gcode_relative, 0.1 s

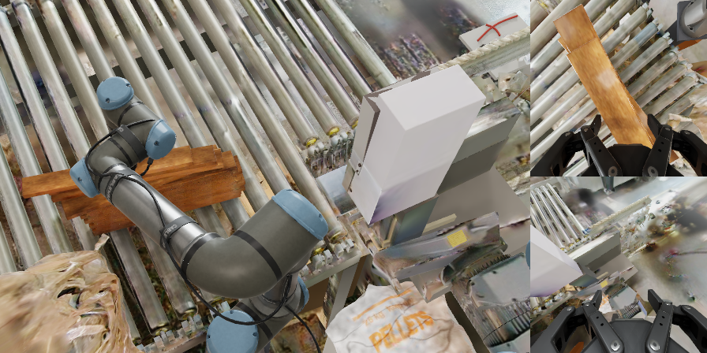R 370 -374 415, 49 -1 -87, -1 -100 1, 87. L 378 607 246, -2 -2 -100, -100 7 2, 88. Camera -383 172 1640, 49 7 -87, 15 -99 0

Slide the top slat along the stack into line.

T2 G91 G1 X0.5 Y0.2 Z12.4 A-0.1 B0.0 C3.4 S87.3
